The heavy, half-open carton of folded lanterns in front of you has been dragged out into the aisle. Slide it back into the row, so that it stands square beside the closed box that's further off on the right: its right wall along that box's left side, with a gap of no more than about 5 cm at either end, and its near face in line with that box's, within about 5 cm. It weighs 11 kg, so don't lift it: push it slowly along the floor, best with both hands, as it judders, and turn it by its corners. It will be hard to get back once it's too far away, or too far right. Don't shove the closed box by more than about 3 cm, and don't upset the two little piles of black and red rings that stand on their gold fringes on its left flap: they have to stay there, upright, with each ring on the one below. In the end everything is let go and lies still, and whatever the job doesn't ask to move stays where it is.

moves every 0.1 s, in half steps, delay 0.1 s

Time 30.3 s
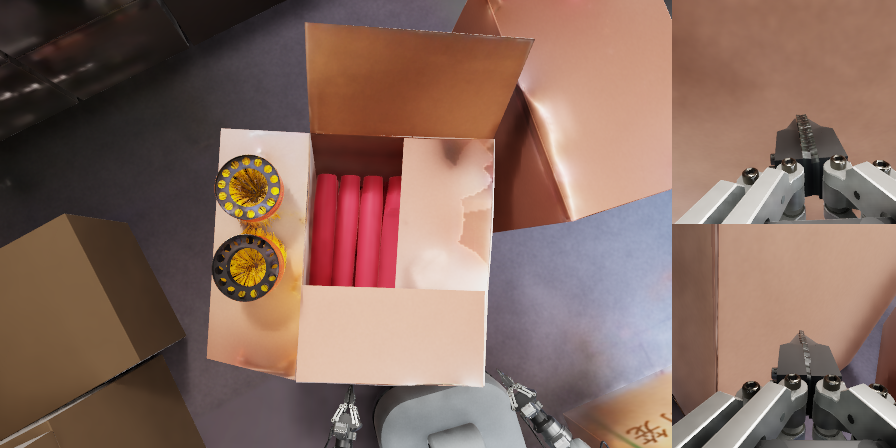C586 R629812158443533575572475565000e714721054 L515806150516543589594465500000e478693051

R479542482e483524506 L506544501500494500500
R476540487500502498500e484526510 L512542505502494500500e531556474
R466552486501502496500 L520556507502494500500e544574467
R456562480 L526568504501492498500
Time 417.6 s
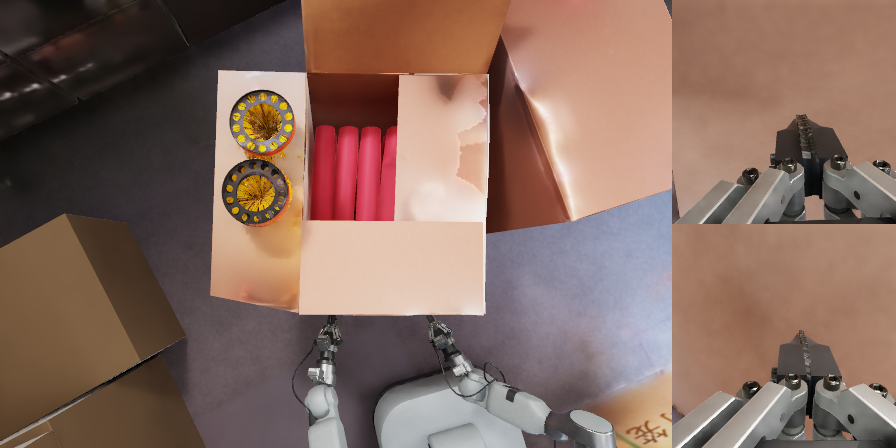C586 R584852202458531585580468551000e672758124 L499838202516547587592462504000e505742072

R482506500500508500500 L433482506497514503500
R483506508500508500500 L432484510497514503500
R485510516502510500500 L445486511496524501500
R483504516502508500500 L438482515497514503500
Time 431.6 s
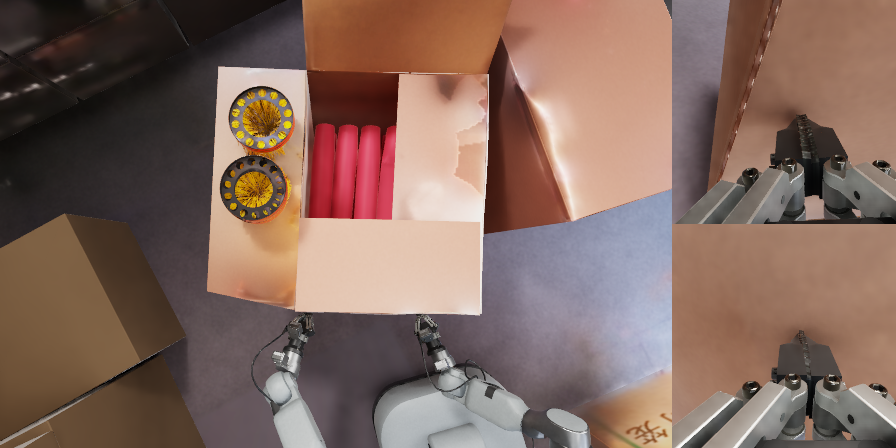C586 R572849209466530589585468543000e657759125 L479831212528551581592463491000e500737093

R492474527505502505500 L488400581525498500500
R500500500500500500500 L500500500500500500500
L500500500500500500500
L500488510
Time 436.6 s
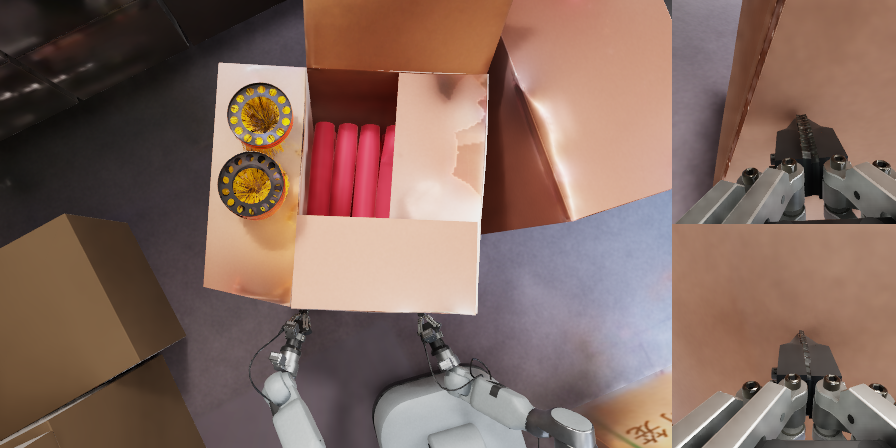C586 R575851207462530587582468547000e660759125 L477830212525549583593463493000e501737093

R496508484 L500518482
R497506488 L498516484
R499504494 L499512488
R499502496 L502510491
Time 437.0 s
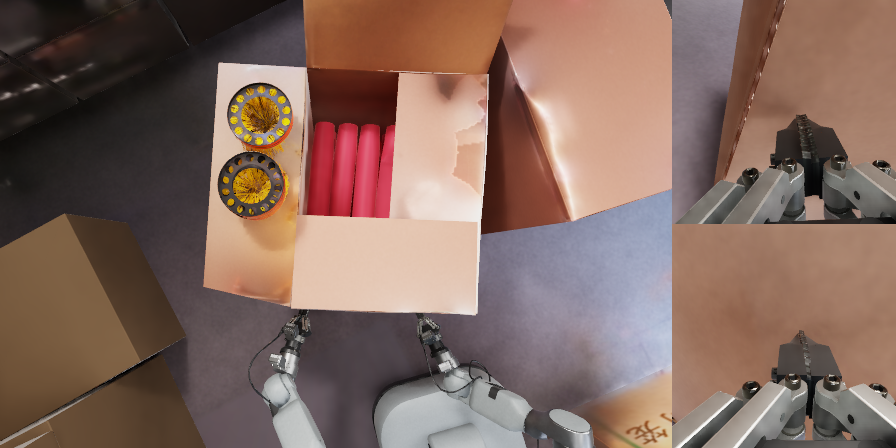C586 R575852206461530587582468547000e659759124 L476831211525549583593463493000e501737093

R497500497 L502508493
R497500497 L502508493
R497500497 L502508493
R497500497 L501506494
L501504496
L501504498
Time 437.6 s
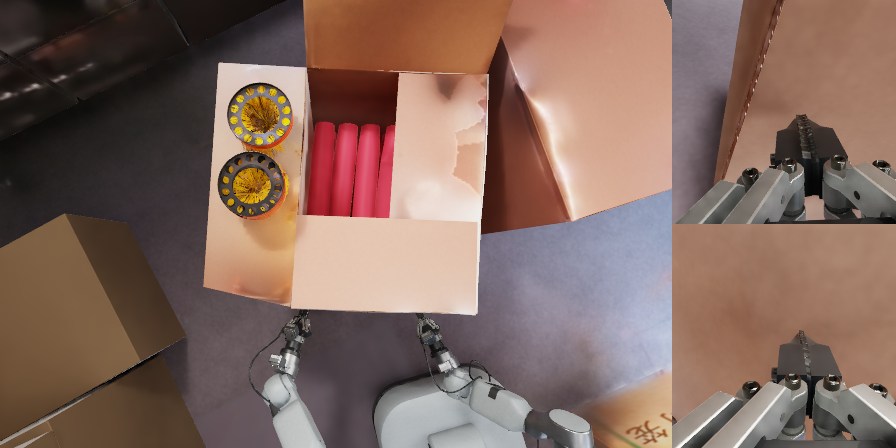C586 R575852206461530587582468547000e659759124 L477832210526549583593463494000e501737093

hold
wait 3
R516506506 L503502503
R534512514 L506502509
R527506520 L505494513498494500500
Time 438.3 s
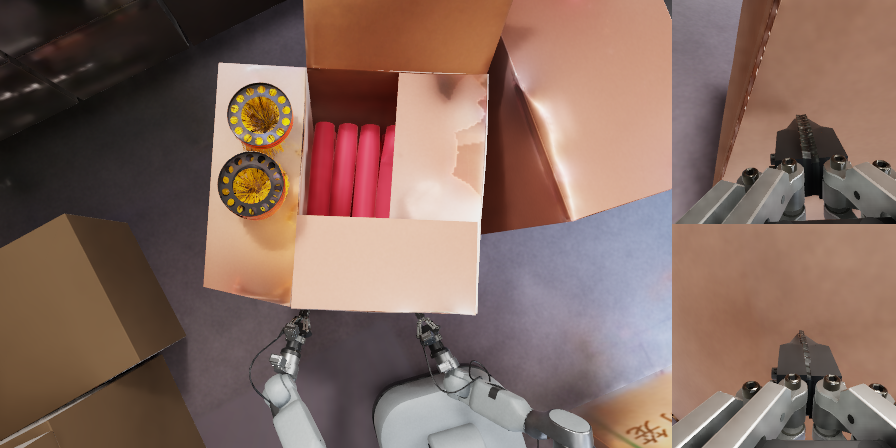C586 R576853206460530587582469548000e660759125 L477833211526550583593463494000e501738092

R510494524499504496500 L500486516498488500500
R487480524 L502478516
R485474524 L504478516
R495480522503500503500 L492462529506500501500
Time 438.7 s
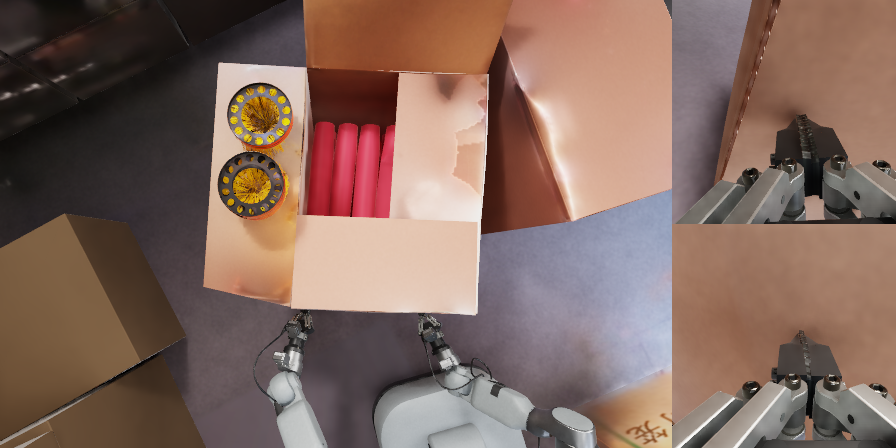C586 R575851209462532587582468548000e661759126 L478831213521552583593463499000e500738089

R496482519505500505500 L490442544515498501500
R491478523505502505500 L485422559521498501500
R485470530505502505500 L483402574525498500500
R485472530505502505500 L479392583525498500500
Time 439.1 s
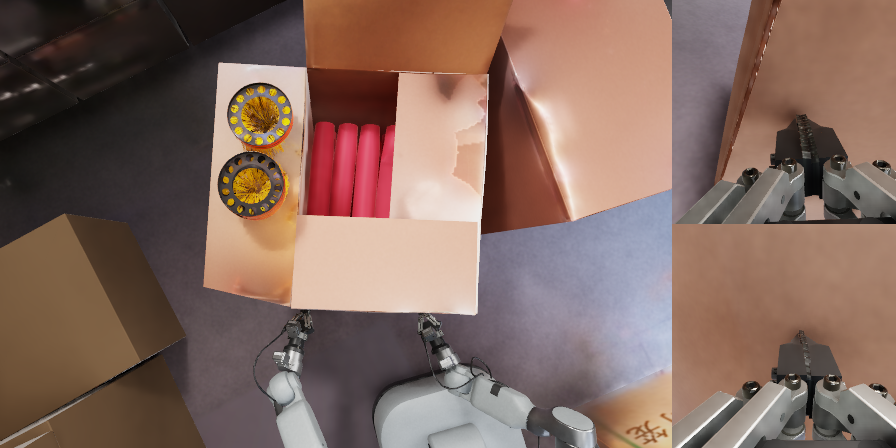C586 R575851209462531587582468547000e661759126 L477831213522551583593463499000e500738089

R485472530505502505500 L475382594527498500500
R485472530505502503500 L477384592529496501500
R500500500500500500500 L500500500500500500500
R500500500 L500500500500500500500
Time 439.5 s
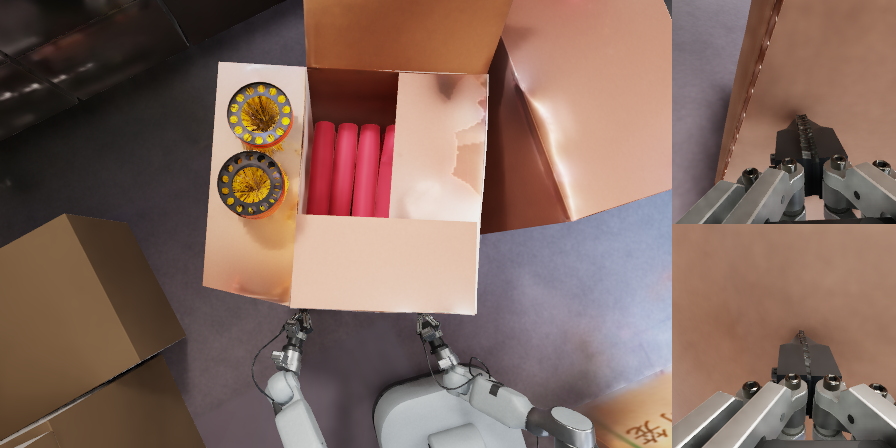C586 R574850209462530587583468547000e660759126 L477830213522551583593463498000e500737090

R499496504 L498486511
R501496506 L498488511
R506500507 L498488511
R506500507 L498488511
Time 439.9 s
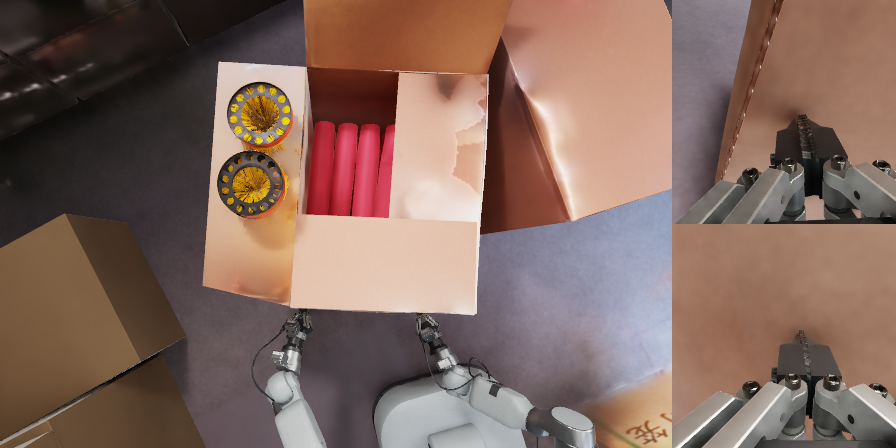C586 R573850209461530587582469547000e660759126 L477830213522551583593463499000e500737090

R506500507 L498488511
R505500505 L498488511
R503500503 L498490509
L498490509
L500490508
R501504496 L499496502
R500506490 L497500497
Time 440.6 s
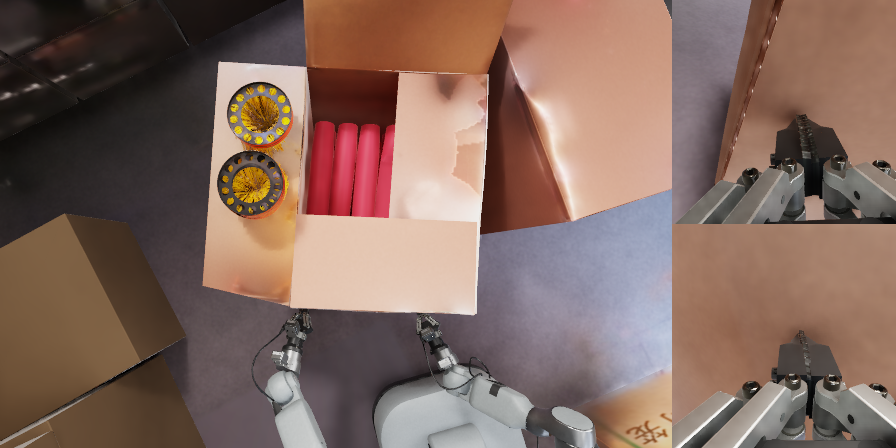C586 R574850209461530587582469547000e660759126 L477830213522551583593463498000e500737090

R499508486 L496504493
R498508482 L495508489
R491506481 L496512484
R489506480 L498516482
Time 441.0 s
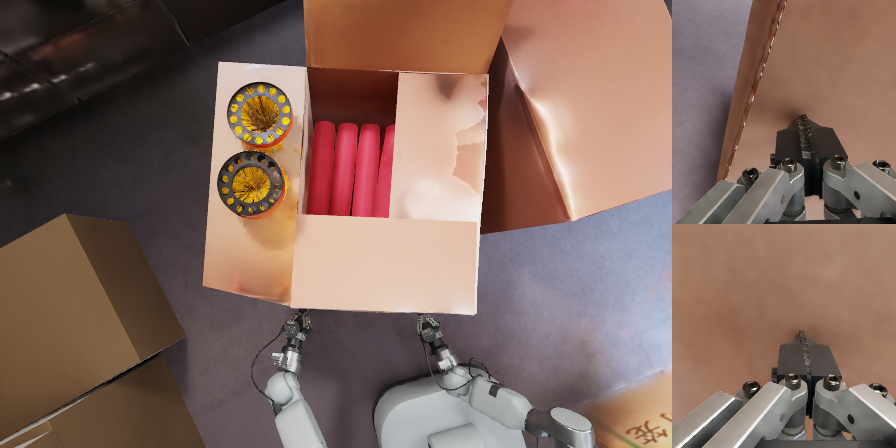C586 R575851208462530588583468546000e659759125 L476830213522549584593463498000e501738090

R489506480 L499520480
R492504483 L499520480
R493502489 L500516484
R494500491 L501514487
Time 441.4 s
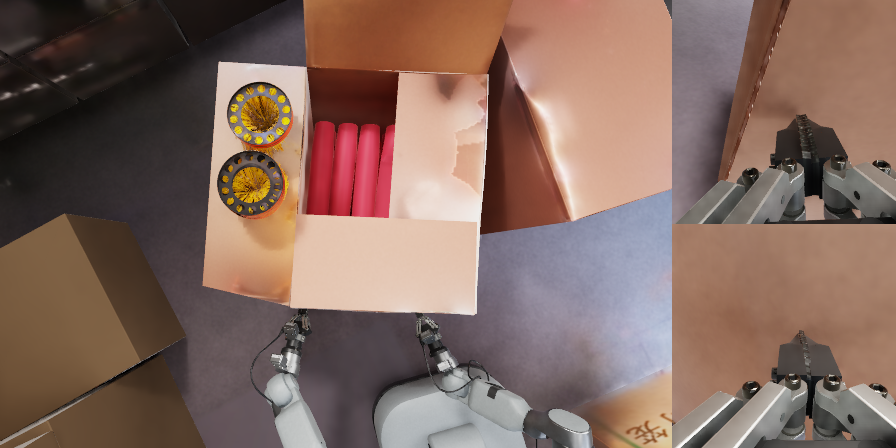C586 R574852207462530588583468546000e659759125 L476831212521549584593463498000e501738090

R492500492 L502512489
R492500492 L502512489
R492500492 L502510491
R494500493 L501508494
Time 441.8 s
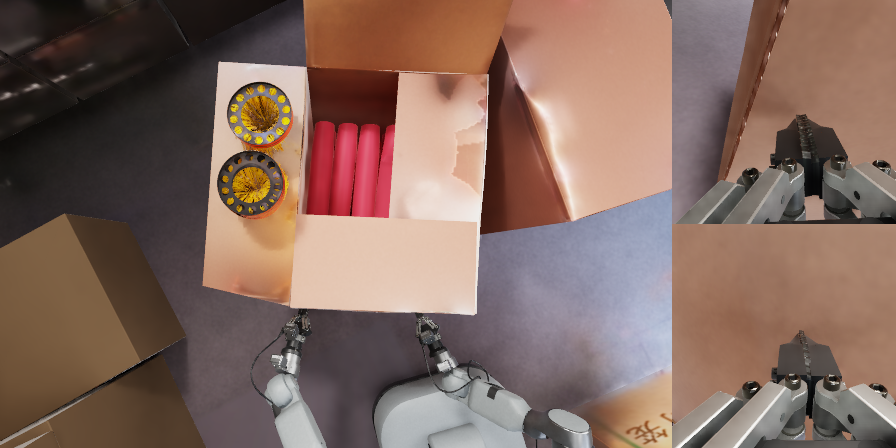C586 R574852206462530587583468547000e658759124 L475832211521550584593463498000e501738090

R497500497 L501504496
hold
hold
hold
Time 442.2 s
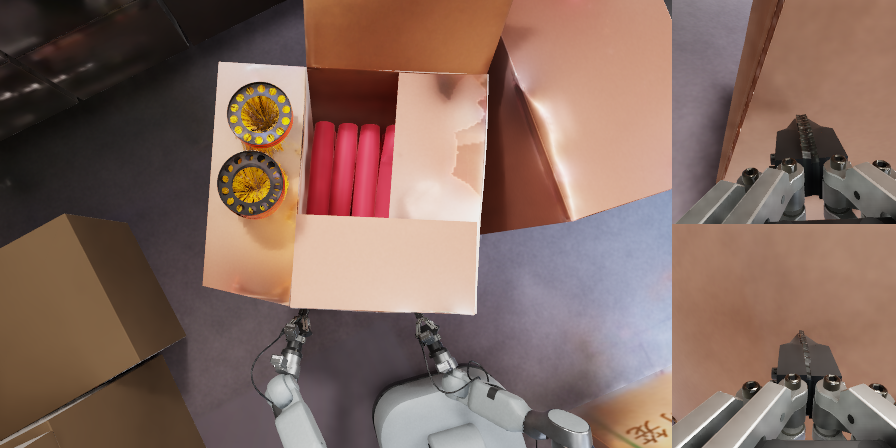C586 R573852206462530587582468547000e659759124 L476832210522550584593463498000e501738090

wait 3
R518510506 L503500505
R538518514 L509500510
R531510519 L510494514
R511494522501502496500 L507486519
R489480521 L503480520
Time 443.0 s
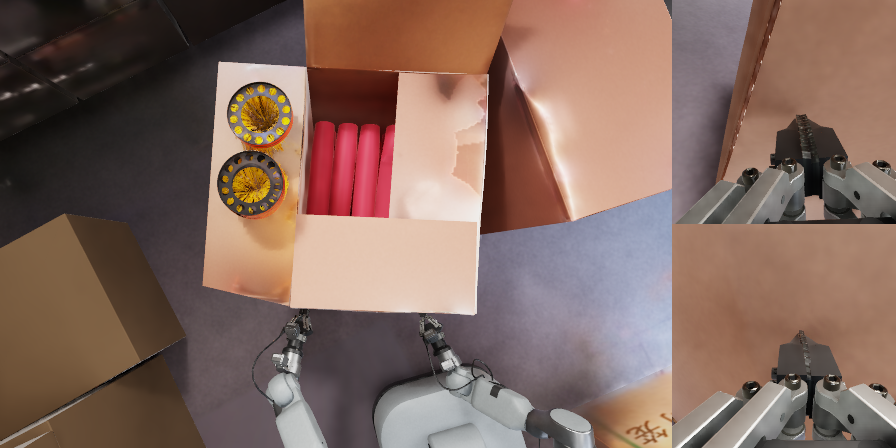C586 R577854207462531587582468547000e660759125 L476832212521550584593463499000e501738090

R487476524 L498478519
R495482522502502501500 L495464530506500501500
R496484519503502503500 L492446545513498501500
R491480523503502505500 L490424560518498500500
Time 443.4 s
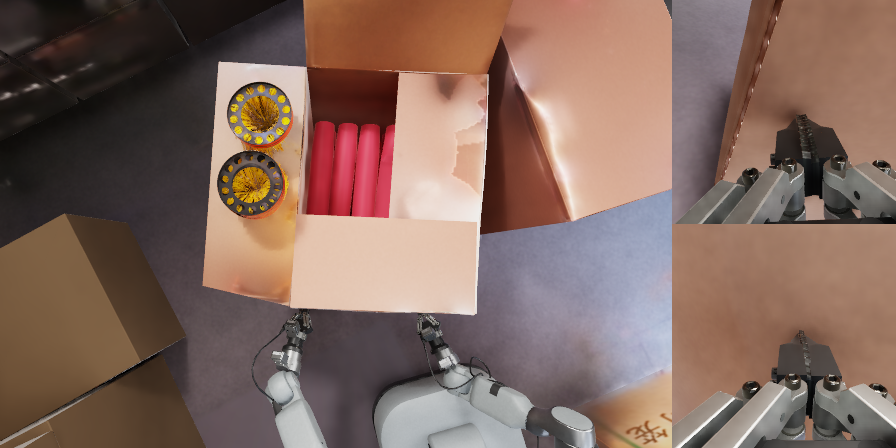C586 R574851209462530587582468547000e660759126 L477831213522551583593463498000e500737090

R486472528505502505500 L485404576523496501500
R486472528505502505500 L483394584525498500500
R487474530505502503500 L480384595529498499500
R487474530505502503500 L479386593529496499500
